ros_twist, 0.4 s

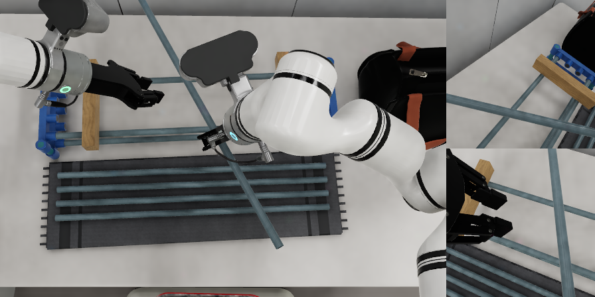R 352 -12 251, 15 22 -96, 44 -89 -13, 12. L 418 97 286, 17 -57 -81, -75 -60 26, 27. Camera 145 -4 981, 25 -2 -97, 0 -100 2

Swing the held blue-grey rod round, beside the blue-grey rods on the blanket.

right_twist: {linear: {x: -0.004, y: 0.050, z: -0.036}, angular: {x: 0.37, y: -0.05, z: -0.79}}
right_gripper: {position: 0.000}
left_twist: {linear: {x: 0.007, y: -0.060, z: -0.031}, angular: {x: 0.02, y: 0.45, z: 0.68}}
left_gripper: {position: 0.028}
